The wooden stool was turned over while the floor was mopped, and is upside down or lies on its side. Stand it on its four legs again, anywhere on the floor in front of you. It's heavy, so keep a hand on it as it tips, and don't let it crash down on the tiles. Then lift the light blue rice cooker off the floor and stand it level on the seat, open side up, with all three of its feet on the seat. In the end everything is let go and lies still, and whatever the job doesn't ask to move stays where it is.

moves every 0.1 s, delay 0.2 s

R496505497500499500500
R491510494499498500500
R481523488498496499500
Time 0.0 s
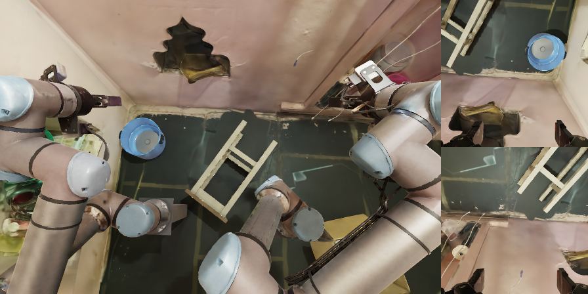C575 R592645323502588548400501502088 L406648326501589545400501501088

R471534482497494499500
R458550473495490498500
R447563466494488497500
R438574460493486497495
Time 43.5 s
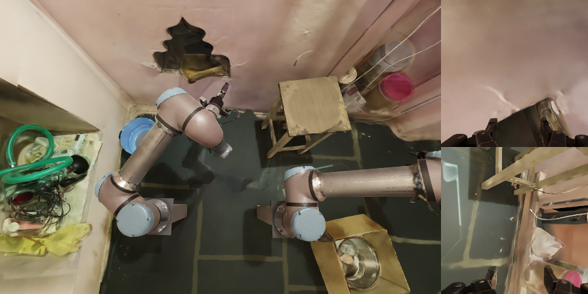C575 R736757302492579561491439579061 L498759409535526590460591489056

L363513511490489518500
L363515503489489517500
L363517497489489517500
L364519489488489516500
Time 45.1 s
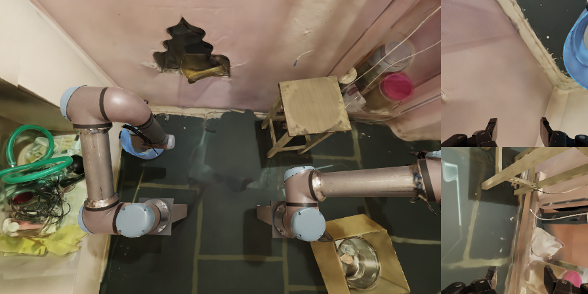C575 R736757302492579561491439579061 L372783389477569569437543436056

L409547406478488507500
L416549400478488506500
L422550397477487505500
L438561403480489504500
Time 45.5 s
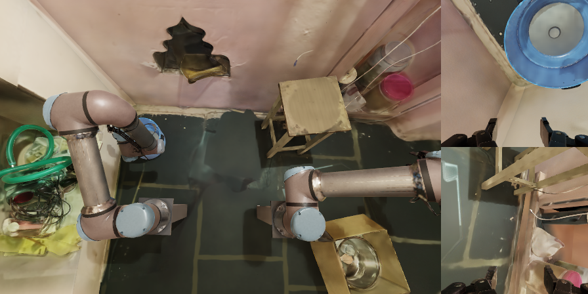C575 R736757302492579561491439579061 L348794369466577553441527424056

L452572411482490503500
L473582431487493502500
L489589449492496501500
L500584466496498501500
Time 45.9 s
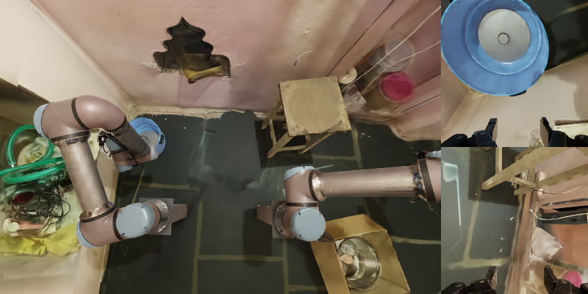C575 R736757302492579561491439579061 L332808345459584535448510415056

L506577476
L507561484
L507548490
L505531494
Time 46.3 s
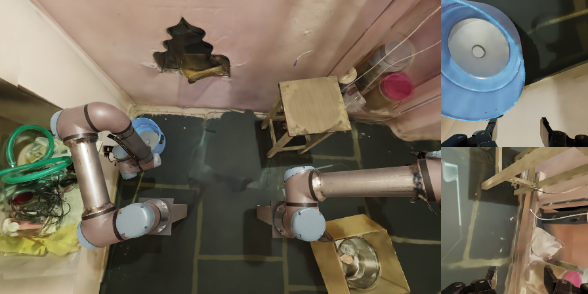C575 R736757302492579561491439579061 L331828335457585530451505413056

L503519498
L502510500
L501504501
L501502501
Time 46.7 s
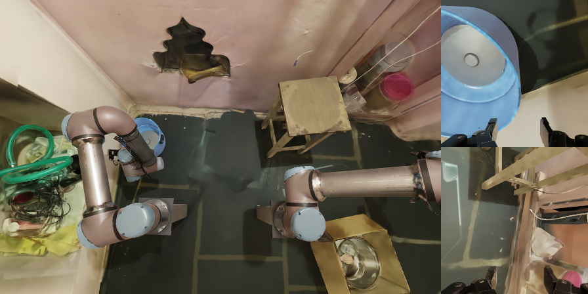C575 R736757302492579561491439579061 L332837333457585529451505413056

hold
hold
hold
hold
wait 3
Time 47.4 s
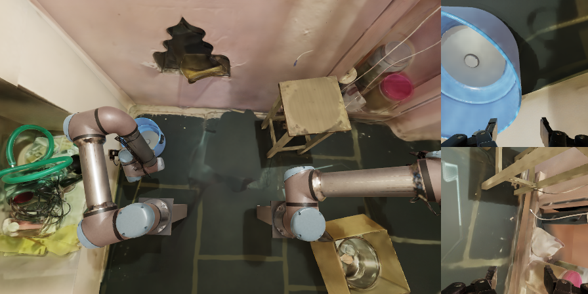C575 R736757302492579561491439579061 L332838333457585530451505413056

L498505501500500500495
L497511501500500500495
L493525502500500500492
L490538502500500500492
L487549503500500500495
L486555504
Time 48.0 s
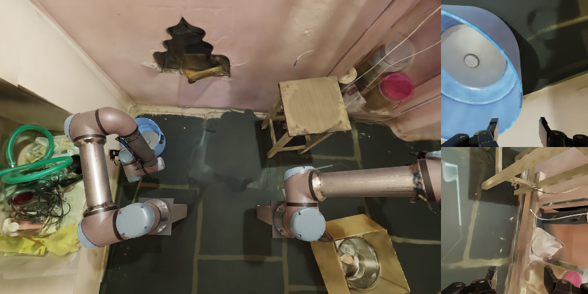C575 R736757302492579561491439579061 L332841334457585530450506413052

L486556504499500500485
L487554505499500500486
L490545504499500500481
L492537503500500500482
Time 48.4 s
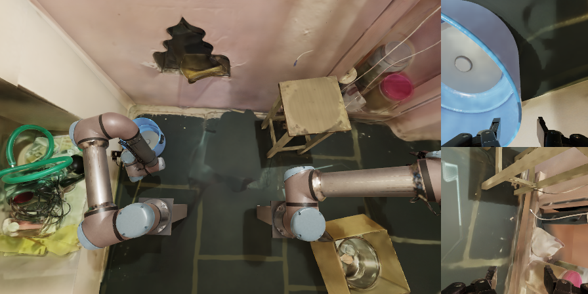C575 R736757302492579561491439579061 L328853335457585530450506413048

L495525501500500500460
L496516500500500500466
L498509499500500500469
L499505499499500500470
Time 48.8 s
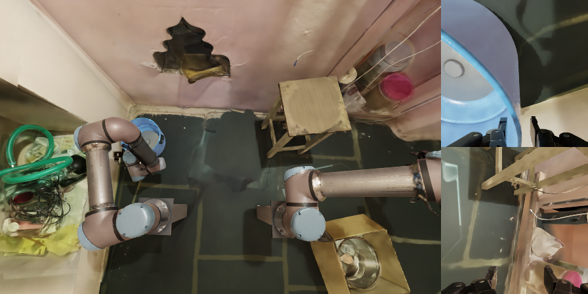C575 R736757302492579561491439579061 L327862336457585530450505413031

L499503499499499500481
L499502499499499500495
L499502498499499500495
L500501499500500499495
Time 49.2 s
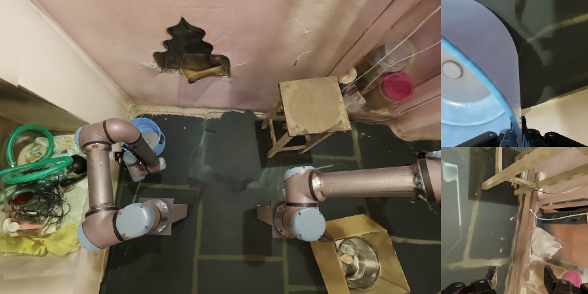C575 R736757302492579561491439579061 L326863336456585530450505413005

hold
hold
hold
hold
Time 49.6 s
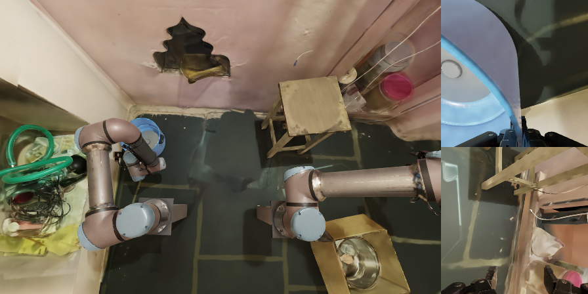C575 R736757302492579561491439579061 L326863336456585530451505413005

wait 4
L501498501498500500495
L502496502497500501495
L503492504496500502495
L504488506495500503495
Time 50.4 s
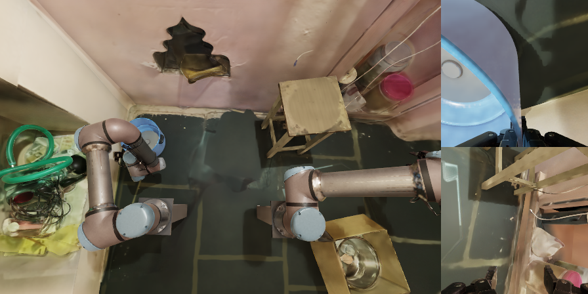C575 R736757302492579561491439579061 L326863336457585530451506413005

L504484509495500503495
L505481511494500504495
L506479514493500504495
L507477517492500505495
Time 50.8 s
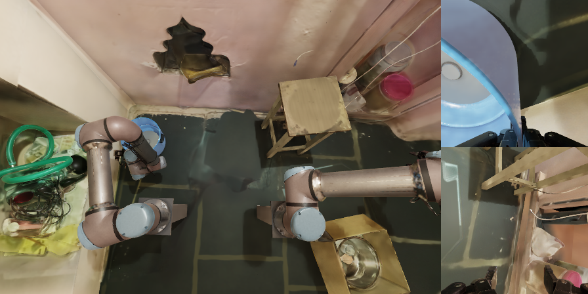C575 R736757302492579561491439579061 L327862337455585527450501413005

L509474520490500506495
L511471524489500507495
L514468529487500508495
L517465533485500509495
